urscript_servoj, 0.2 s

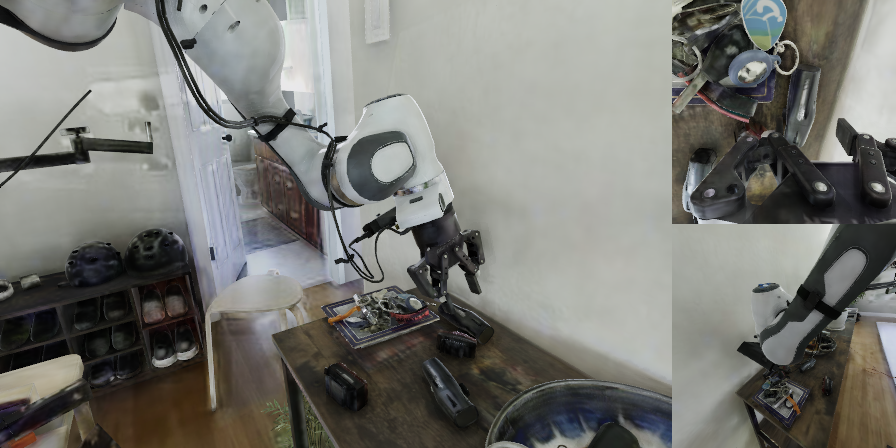R joints 31 48 -26 -98 6 156 98, 723 66 60, 26 -21 -94, 96 6 26, 58. Camera 296 -387 404, 39 86 -32, 90 -44 -7
servoj([0.5469, 0.8327, -0.4529, -1.7127, 0.1051, 2.7170, 1.7098])
rq_move(87)

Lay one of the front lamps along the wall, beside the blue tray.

servoj([0.5540, 0.9228, -0.4820, -1.6166, 0.0922, 2.6749, 1.7496])
rq_move(86)
